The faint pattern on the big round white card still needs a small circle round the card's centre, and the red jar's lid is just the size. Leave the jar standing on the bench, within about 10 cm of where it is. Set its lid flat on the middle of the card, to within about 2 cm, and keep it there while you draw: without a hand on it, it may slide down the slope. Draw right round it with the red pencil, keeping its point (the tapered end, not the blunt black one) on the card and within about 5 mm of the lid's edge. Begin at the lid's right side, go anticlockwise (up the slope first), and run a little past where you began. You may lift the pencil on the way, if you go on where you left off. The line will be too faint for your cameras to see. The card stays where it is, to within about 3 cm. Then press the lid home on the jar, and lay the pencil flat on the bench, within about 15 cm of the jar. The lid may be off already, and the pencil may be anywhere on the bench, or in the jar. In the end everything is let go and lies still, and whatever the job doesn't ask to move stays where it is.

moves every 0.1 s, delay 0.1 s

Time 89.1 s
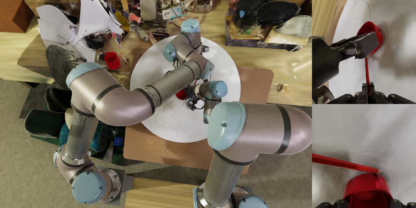C568 R517751366453582532536551421054 L540729377522594473471533590006

R501501501500500499534
R501500501500500500534
R501500501500500500534
R501500501500500500534
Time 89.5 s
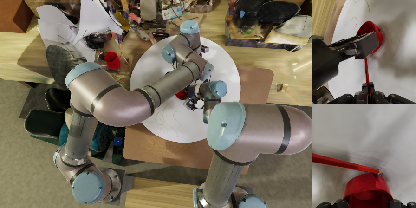C568 R517751366453583532536550421054 L540729377523594474471532590006

R501500501500500500534
R501500501500500500534 L497495501504495498495
R501500501500500500534 L494492503508490497495
R501500501500500500534 L490489505510485495495
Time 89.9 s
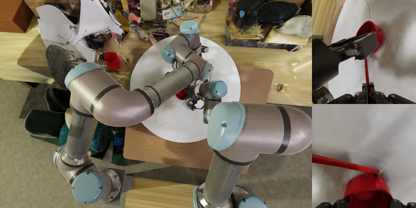C568 R517751366453583532536550421054 L540729377523594475470531590006

R501500501500500500534 L488487507512481494495
R501500501500500500534 L485487508511478493495
R501500501500500500534 L483487509511476492495
R501500501500500500534 L480488509509474492495
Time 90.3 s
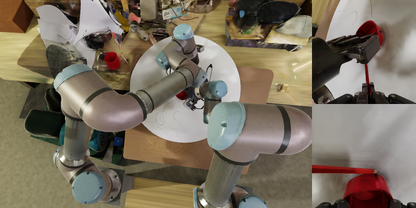C568 R517751366453582532536550421054 L537727378530594487459525588006

R501500501500500500534 L478489510508474491495
R501501501500500500534 L477490509506474491495
R501501501500500500534 L476491508505474491495
R501501501500500500534 L476493508504474491495
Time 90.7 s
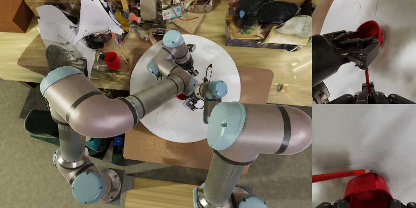C568 R517751366453582532536551421054 L533724380538592501443523579006

R501501501500500499534 L475494507504474491495
R502500501500500499534 L475495506503474491495
R502500501500500499534 L474495505503474491495
R502500501500500499534 L473497505503474490495
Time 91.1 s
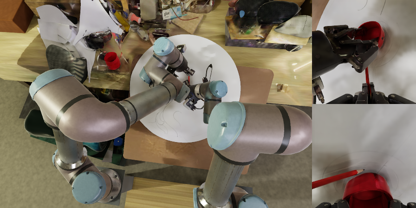C568 R517751366453582532536551422054 L527722381544589512429526566006

R502500501500500500534 L473497503502474490495
R502500501500500500534 L473498502502474490495
R502500501500500500534 L473499501502474490495
R502500501500500500534 L474500500502474490495
